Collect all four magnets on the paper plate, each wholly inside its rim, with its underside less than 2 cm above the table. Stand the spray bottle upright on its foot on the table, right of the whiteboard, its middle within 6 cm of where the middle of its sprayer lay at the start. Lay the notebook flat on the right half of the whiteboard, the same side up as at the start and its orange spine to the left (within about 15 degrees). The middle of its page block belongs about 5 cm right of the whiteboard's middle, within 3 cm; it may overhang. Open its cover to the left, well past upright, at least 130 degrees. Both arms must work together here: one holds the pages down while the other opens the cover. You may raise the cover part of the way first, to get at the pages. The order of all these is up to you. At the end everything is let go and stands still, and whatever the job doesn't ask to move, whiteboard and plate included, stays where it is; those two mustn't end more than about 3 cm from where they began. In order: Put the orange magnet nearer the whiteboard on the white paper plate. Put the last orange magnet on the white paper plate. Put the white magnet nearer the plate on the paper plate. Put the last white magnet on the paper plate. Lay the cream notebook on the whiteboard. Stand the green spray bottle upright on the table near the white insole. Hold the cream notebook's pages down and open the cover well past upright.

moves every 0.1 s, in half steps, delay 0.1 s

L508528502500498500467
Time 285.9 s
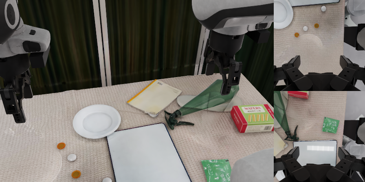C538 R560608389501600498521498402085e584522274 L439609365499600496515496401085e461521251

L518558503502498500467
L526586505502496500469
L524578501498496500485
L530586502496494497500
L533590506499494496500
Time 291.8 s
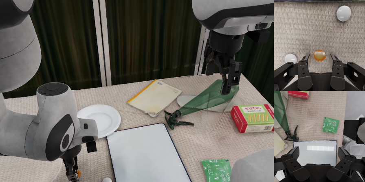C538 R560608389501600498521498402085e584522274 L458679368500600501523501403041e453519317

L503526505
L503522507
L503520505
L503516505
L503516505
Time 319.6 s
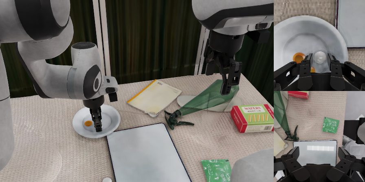C538 R560608389501600498521498402085e584522274 L470680420503600499523498403037e455535341

L498494510503500507500
L499496506
hold
hold
hold
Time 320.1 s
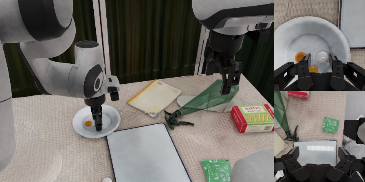C538 R560608389501600498521498402085e584522274 L470679422500600500523500403040e456535341

hold
hold
L500470498
L500442498
L505432473498500500512
L511426443498500500512
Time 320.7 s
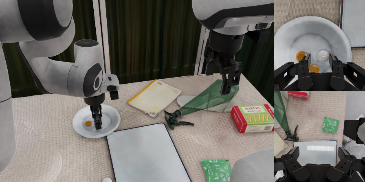C538 R560608389501600498521498402085e584522274 L470677423500600501523501403041e456534340

L519444412498500500511
L524466385
L524482374
L525490372
L524494376
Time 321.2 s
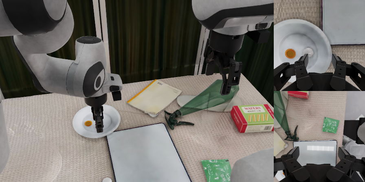C538 R560608389501600498521498402085e584522274 L473671411499600500523500403052e457527331

L523492382
L521492382
L520490384
L520490384
L518488383
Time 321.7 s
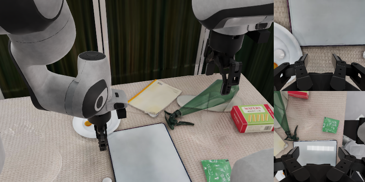C538 R560608389501600498521498402085e584522274 L477673393499600499522499403052e459523323

L518488383
L517488391
L510488414
L508488426
L505488434
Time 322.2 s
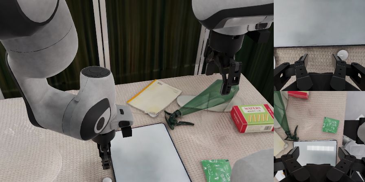C538 R560608389501600498521498402085e584522274 L482674376499600499522499402052e460519315

L506490438
L505490442
L504490450
L500490455
L500490459
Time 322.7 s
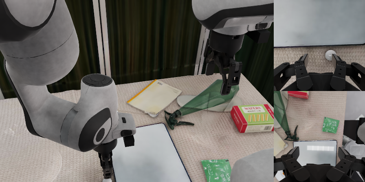C538 R560608389501600498521498402085e584522274 L483674369499600499521500402052e461518312

L499490461502494498500
L501490462
L501490462
L498490467
L497490473
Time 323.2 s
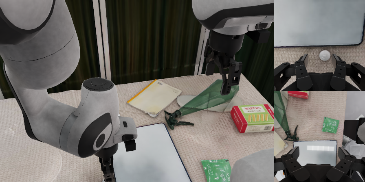C538 R560608389501600498521498402085e584522274 L484674365499600499522500402052e461517310

L494490478
L496490481
L496490481
L496490481
L495490483
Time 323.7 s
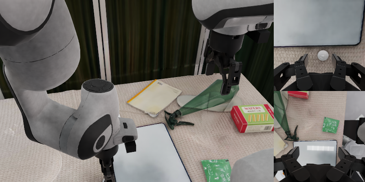C538 R560608389501600498521498402085e584522274 L484674364499600500523500403052e461517309

L494492489
L495494495
L496498499
hold
L502504502
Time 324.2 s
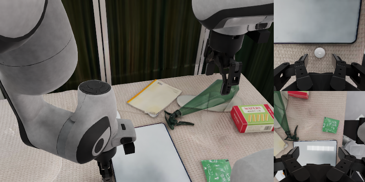C538 R560608389501600498521498402085e584522274 L483673362500600501524501403052e461516305

L502504502
L502504502
L502504502
L502504502
L502504502
L502504502
L502504502
L502520502
L501530504
L501538504
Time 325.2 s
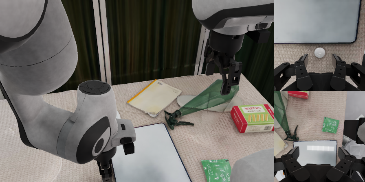C538 R560608389501600498521498402085e584522274 L483673362500600501523501403052e461516306

L501538504
L501536506498498500489
L505532507498498500489
L505528507500500500490
L505522507
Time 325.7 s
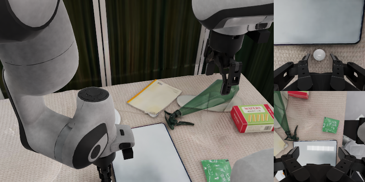C538 R560608389501600498521498402085e584522274 L483678362501600500523500403041e462518313

L505522507
L505522505
L505516505
L505512505
L505508507
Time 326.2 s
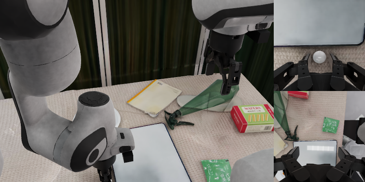C538 R560608389501600498521498402085e584522274 L483681362501600500523500403041e462520317

L505506507
L505506507
L505506507
L505506505
L505506505
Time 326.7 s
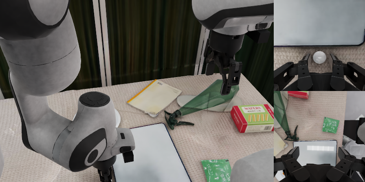C538 R560608389501600498521498402085e584522274 L483681362500600500523500403041e462520318

L505506505
L505506505
L505506505
L505506505
L505506505
L505504505500500500460
L505500505500500500460
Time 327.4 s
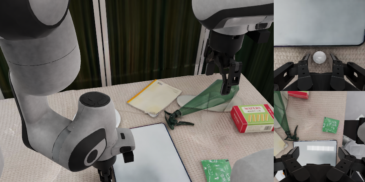C538 R560608389501600498521498402085e584522274 L483681362500600501523500403041e462520318

L505500505500500500460
L500500500500500500473
L500500500500500500473
L499500496500500500473
hold
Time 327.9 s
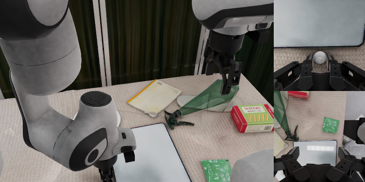C538 R560608389501600498521498402085e584522274 L484681362500600501522501403027e462520317

L498468510
L496438522
L491426547
L481418566
L477432555
L477454559
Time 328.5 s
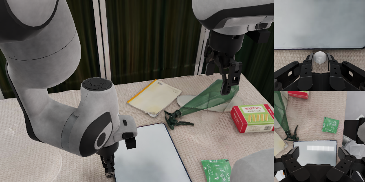C538 R560608389501600498521498402085e584522274 L485674370501600501523501403027e461518313

L480472561
L481484570
L478494581494502501490
L479502590494504501490
L478508594494504501490
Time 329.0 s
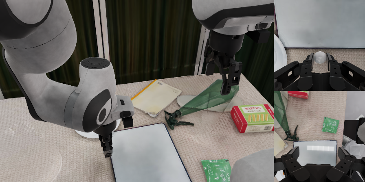C538 R560608389501600498521498402085e584522274 L482669384501600503525503403027e460518314

L483508566493504503490
L483506566493506503490
L484502570495506503490
L482498582495506503490
L484496562495506503490
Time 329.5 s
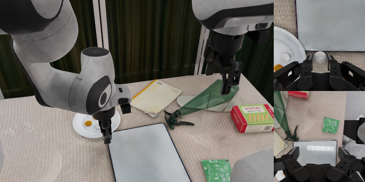C538 R560608389501600498521498402085e584522274 L481670399501600502525502403027e459523324

L483496568496506501490
L484496572496506501490
L482494584496506501490
L485492566496506501490
L484496570496506501490
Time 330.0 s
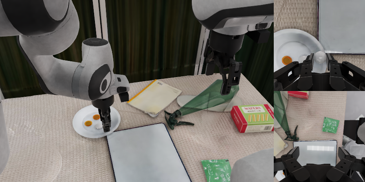C538 R560608389501600498521498402085e584522274 L479671413501600502526501403027e458528332

L487496569496506501490
L487496569498506502490
L489494559498506502490
L490504541498506502490
L493510525496506501490
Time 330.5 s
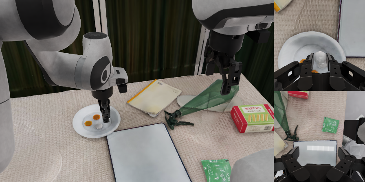C538 R560608389501600498521498402085e584522274 L477673425501600502526501403027e457533339

L493512515496506501490
L494510509496508501490
L494504509498508502490
L497500507500506502490
L497498507500506502490
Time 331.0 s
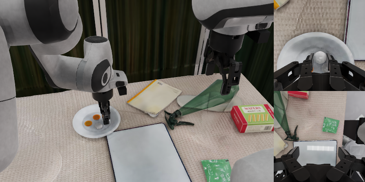C538 R560608389501600498521498402085e584522274 L476678427501600500526500403027e457537343

L497498507500506502490
L498496508
L498492508
L499492506
L499492506502506500514
